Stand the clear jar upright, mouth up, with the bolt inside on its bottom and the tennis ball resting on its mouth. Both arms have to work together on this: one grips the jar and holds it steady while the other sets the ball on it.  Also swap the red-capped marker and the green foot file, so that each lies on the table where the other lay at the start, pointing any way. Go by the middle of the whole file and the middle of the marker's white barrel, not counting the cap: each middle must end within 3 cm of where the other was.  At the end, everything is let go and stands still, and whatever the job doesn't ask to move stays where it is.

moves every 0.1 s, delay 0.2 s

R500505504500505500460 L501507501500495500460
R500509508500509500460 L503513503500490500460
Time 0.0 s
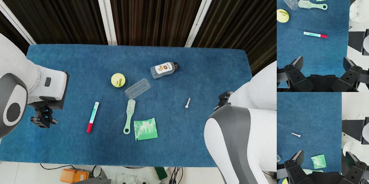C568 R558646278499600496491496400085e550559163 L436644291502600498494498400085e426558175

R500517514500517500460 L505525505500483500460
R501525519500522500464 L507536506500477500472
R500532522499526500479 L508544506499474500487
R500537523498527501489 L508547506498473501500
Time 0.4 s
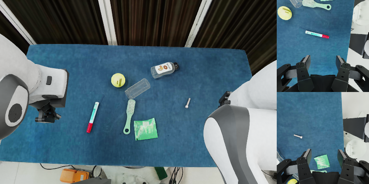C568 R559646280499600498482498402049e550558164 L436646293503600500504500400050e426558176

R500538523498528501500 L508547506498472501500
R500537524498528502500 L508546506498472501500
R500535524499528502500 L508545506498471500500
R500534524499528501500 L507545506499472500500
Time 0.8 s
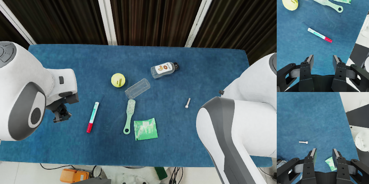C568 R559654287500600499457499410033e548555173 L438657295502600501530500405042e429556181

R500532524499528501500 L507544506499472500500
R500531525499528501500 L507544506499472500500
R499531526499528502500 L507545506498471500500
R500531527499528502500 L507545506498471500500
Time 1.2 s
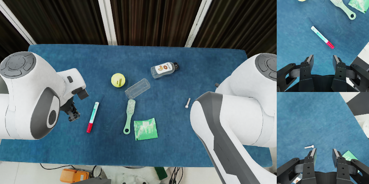C568 R559663292500600500435500424033e548552184 L440668297502600501555500416042e432553190

R500531528499529502500 L507545506498471500500
R499532528499529502500 L508546506498472500500
R499532528499528502500 L508546506498472500500
R499533528498528502500 L509546505498472499500
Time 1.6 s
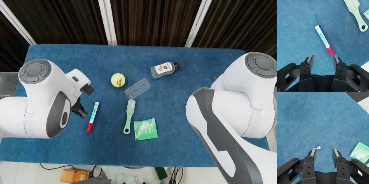C568 R560670299500600501416500445033e548551194 L442679300501600502576501435042e434551201

R500533528498528501500 L508546505498472499500
R500533528498528501500 L508545506498472500500
R502533528499527500500 L507539505498476500500
R503533528499527500500 L506533506498481500500
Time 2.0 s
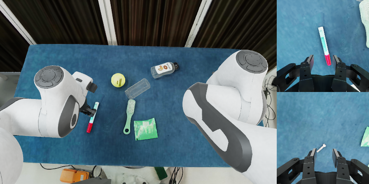C568 R559678305499600501404499471033e550551206 L445691301501600502591500459042e435551214

R503533527499527499500 L505522506499488500500
R503534527499526499500 L503513505499493500500
R503534527499526499500 L502507504499497500500
R503533526499525500500 L501504503
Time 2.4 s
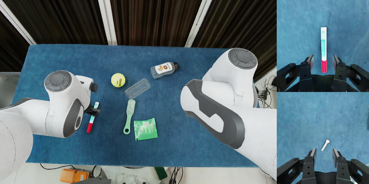C568 R559685312499600501400499498033e554553217 L446699302500600501597500477042e434552224

R503526521499519500500 L501504502
R503523519499516500500 L501504501
R504520517499514499500 L501504500
R504518515499513499500 L501504500
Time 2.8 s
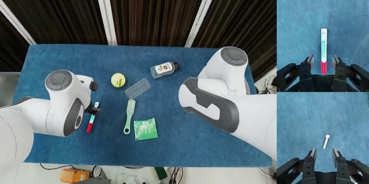C568 R559692318499600501402499521033e557555227 L446699303500600501598500478042e433552226

R503517514499511499500 L501503500
R502516512499509499500 L501502501
R502516511500509499500
R501516511500508499500
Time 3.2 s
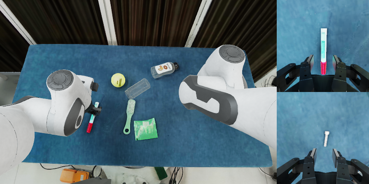C568 R560696321499600500406499533033e558557232 L446700303500600500598500479042e433552227

R501516510500508499500e495509518
R501514509499507499500e493508517
R500512508499505499500
R497509507500504500500
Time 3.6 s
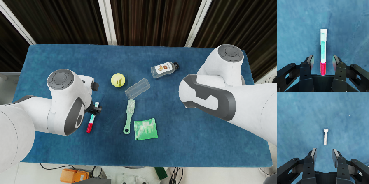C568 R560698323499600500408499540033e559559235 L446700303500600500598500479042e433553228

R497508505500503501500
R498507504
R499507503
R499507503
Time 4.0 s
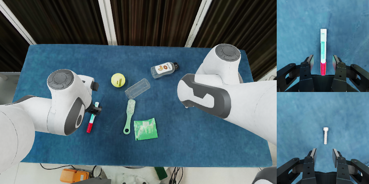C568 R560699324500600500409500542033e557559236 L446700303500600500598500479042e433553228

R498507503
R498505503
R498503502
hold
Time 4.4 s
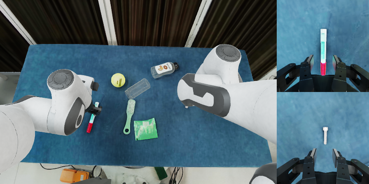C568 R560700324500600500410500543033e557560237 L446700303500600500598500479042e433553228

hold
R501498499
R501498499
R501498499
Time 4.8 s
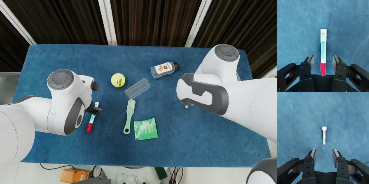C568 R560701325499600500410499544033e557561238 L446700303500600500598500479042e433553228

R500498499
R500498499
R500498499
R500498499
R500498499
R500505499 L499506499
R500512498 L500513499
R499521498 L500522499
R499528498500499500500 L500528498
R499532497e492513522 L500531499
R499528497e489511519 L499527500498499498500
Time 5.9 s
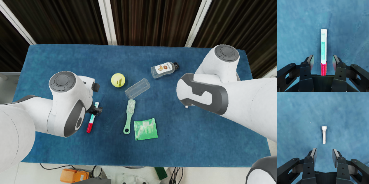C568 R560702325499600500410499544033e557561239 L447702303499600502597502478042e433553229

R499524497 L498524501498498498500
R499519499500497499500 L498520502
R500516500500496499500 L498518504
R502514500500497500500 L499516505
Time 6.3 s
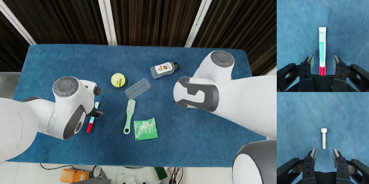C568 R560709324499600500411499545033e555564244 L447708302499600501598501478042e431555236

R502514500500497500500e491508511 L500516505
R502515500500497500500e489508511 L501516505
R501514500500497500500 L501514505
R500513500500497499500 L502513506
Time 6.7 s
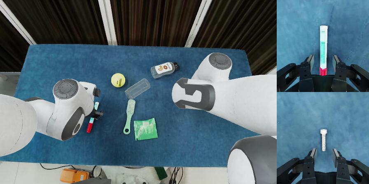C568 R560712324499600500411499545033e554565246 L446711301500600501598501479042e430556239

R501511501500497500500 L501511506
R502509501 L501509506
R502507501 L501508506
R502506501 L501507506
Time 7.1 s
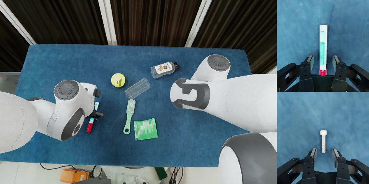C568 R559714324500600500410499544033e552566247 L446713301500600501598500479042e429557241

R502506501 L501507506
R502506501 L501507505
R502505501 L501506503
R501503502 L500504502
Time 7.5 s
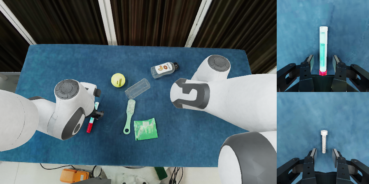C568 R559714324499600500410499543033e552566247 L446713302500600501598500479042e429557242

R500501502
hold
L499497500
L499497499
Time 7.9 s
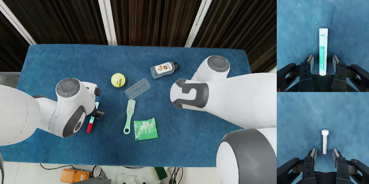C568 R560716324500600500409499542033e552567248 L447715303501600499598499479042e429559245

L499497499
L499497499
L499497499
L499497499
L499497499
L499497499
R500499499499500500466 L499497499501501500460
R500499499499500500466 L499497499500501500460
R500499499499500500467 L499498498500501500460
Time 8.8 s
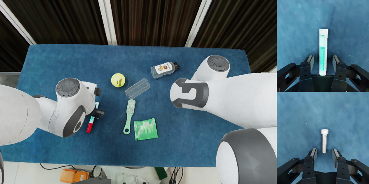C568 R560715325500600501409499542033e552567249 L447715303501600500598499479041e429559245

R500499499499500500481 L499499497500501500473
R500499498499500500493 L500499496500501500486
R500499499499500500493 L500500496500501500486
R500499499500500500493 L500500497500501500486
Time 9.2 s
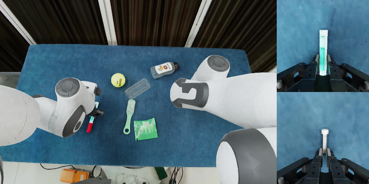C568 R560715325499600500409499542008e552567249 L447715304501600500598500479014e429558245

hold
hold
hold
hold
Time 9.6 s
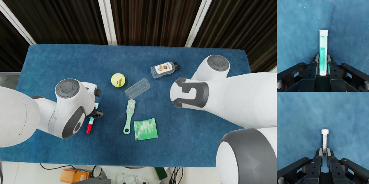C568 R560715325499600500409500542008e552567248 L446715303500600500598500479014e429558244

R500485499 L500488501
R500471499 L499475501
R486458498500493500493 L483464500
R472448496500486499493 L466457498
R474459495500471499493 L452465497
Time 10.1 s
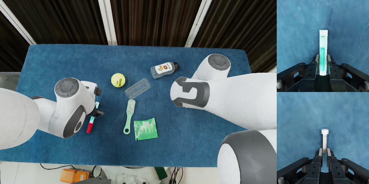C568 R559713325499600500409499542008e552566247 L447712303501600501598499478014e429557241

R480473494501460499493 L447475495
R491489492501456499493 L452486495
R501500491500453498493 L454494495
R505504491500451498493 L455497497498498499490
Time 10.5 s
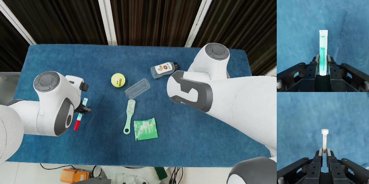C568 R552701326498600500401498515008e551561239 L434702304500600502597501477014e430553229

R505503493500453498493 L458497498498498499490
R504502494501452498493 L457496499498498499490
R502501495501451498493 L455494500
R501501495501453499493 L457493501
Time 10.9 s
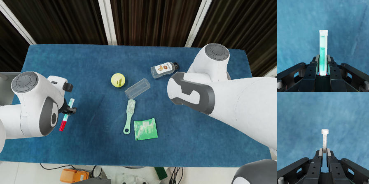C568 R552701325498600500406498467008e552561238 L420701303499600502597501478014e428552227

R489501494501462499493 L455492503
R477500493501470498493 L453492504
R469499492501476498493 L455493504
R460499492501477498493 L459494504
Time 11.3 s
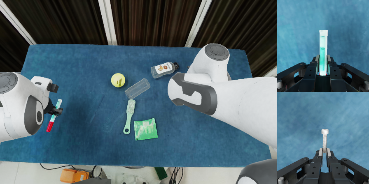C568 R551701325498600499429498430008e553561238 L407699302499600502598501478014e426552226

R456498491501476498493 L464496504
R464498492501480498493 L474498505
R463498491501479498493 L484500505497500498490
R463497492501478498493 L491502505497500498490
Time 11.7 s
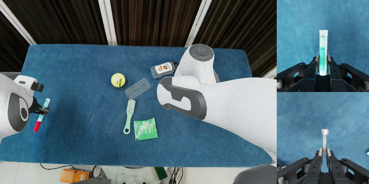C568 R539701324498600499446499416008e551561238 L396697302499600503598502479014e424552225

R469497493501481498493 L495503505497500498490
R465497494501480498493 L496503504
R462496494501479498493 L496504504
R468496496501481498493 L496504504
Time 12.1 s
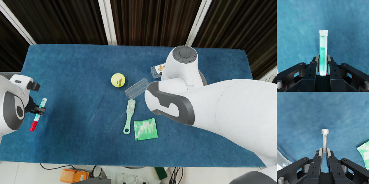C568 R528701322498600499463499407008e549560238 L394696302499600502598501478014e423552225

R464496497500480498493 L496504505
R461496498500478498493 L497505505
R467498500500481498493 L499505504
R463499500501480499493 L501504502
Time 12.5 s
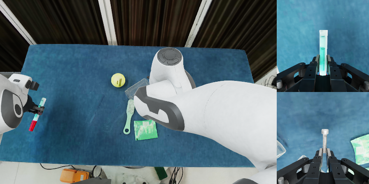C568 R517700320499600499482499402008e546560238 L393696303500600501598500479014e423552226

R460501500501479499493e485506506 L502502501
R465503501500481499493e486506507 L502500500
R461504501500480498493 L502498500
R458505501500479498493 L502497500
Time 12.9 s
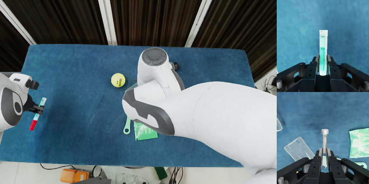C568 R506697319499600500501500400008e544561237 L392698303501600499598499479014e421553228

R464506503500482499493 L501497500
R461507503500480499493 L501497499
R459507503500479499493 L500497499
R464506503500481498493 L500497499
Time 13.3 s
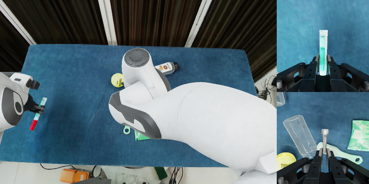C568 R494697318499600500520500402008e540561238 L393698304501600499598499478014e421553228

R464506503500482498493 L501497499
R467506503500484499493 L501497499
R470506504500485499493 L501497499
R474507504500487499493 L501498499
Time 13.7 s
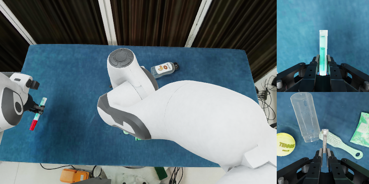C568 R484696317499600500537500407008e538563240 L393698304501600499598499479014e421553228

R479507504501489498493 L501499498
R482507504501491498493 L501500498
R484507504501492499493 L501501497
R485506503500492499493 L501501497
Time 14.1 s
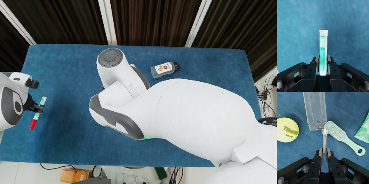C568 R477696317499600500547500412008e536565241 L392697304501600500598499479014e422553228

R486506503500492499493 L501501497
R486506503500493499493 L501500498
R487506504501494499493
R490507504501495498493
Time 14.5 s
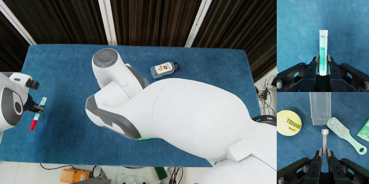C568 R474696317499600499552500415008e535565242 L393697304501600500598499479014e422553228

R493507503501496498493
R494507503500497498493
R495506503
R495506504
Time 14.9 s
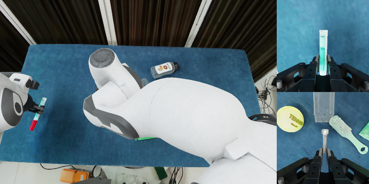C568 R472696317499600500555500416008e534566243 L393697303501600500598499479014e422553227

R495506504
R497505503
R499503502
hold
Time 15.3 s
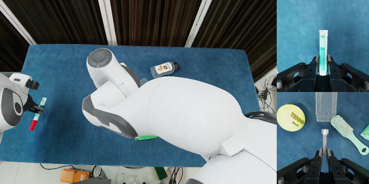C568 R471697318500600500557500418008e534567244 L393697303501600500598499479014e422553227

R502499500
R502497500
R502498499
R501498499
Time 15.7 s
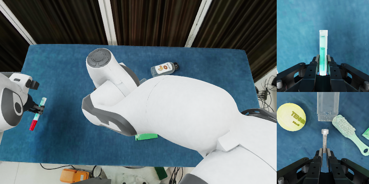C568 R471698318500600499557499418008e533568245 L393697303501600500598499479014e422553227

R501498498
R501498498
R501498499
R501498499
R502498499
R501508499
R501519499
R500531499
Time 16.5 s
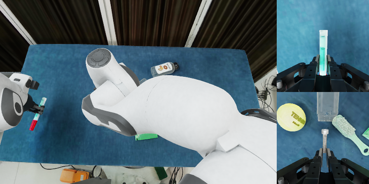C568 R471698318500600499556499417008e533568245 L393697303501600500598499479014e422553227

R499542498
R498543499
R497539500
R498528502
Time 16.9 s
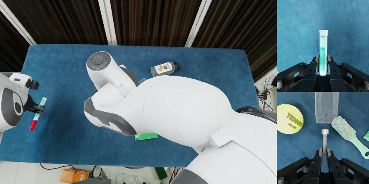C568 R472703318502600500556498417008e532569247 L393697303501600500598499479014e422553227

R499516504
R501508507501501503493
R503504510501500503493
R508503512
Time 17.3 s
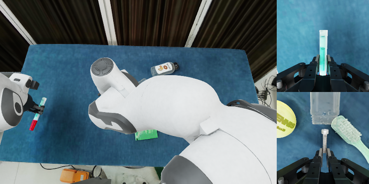C568 R473710317502600499556498417008e531573251 L393697303501600500598499479014e422553227

R512503514
R510502513
R510502513501499503493
R508502512501498503493
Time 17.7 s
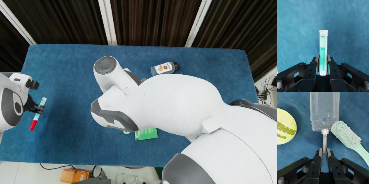C568 R476711320503600499555498416008e532573251 L393697303501600500598499479014e422553227

R507503511501498503493
R506503509501498503493
R506503509500498503493
R506502509500498503493
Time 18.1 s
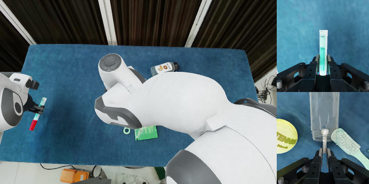C568 R479710322502600500554498416008e533573251 L393697303501600500598499479014e422553227

R505502509500497503493
R504502508500497503493
R503503507500498503493
R501503505500498503493
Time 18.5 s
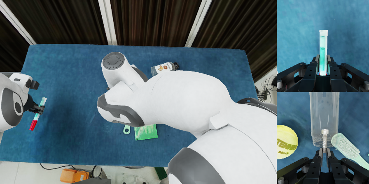C568 R481710324502600500554498416008e534573252 L393697303501600500598499479014e422553227

R499503505500498503493
R498503504500498503493
R498503504500498503493
R498503504500498503493
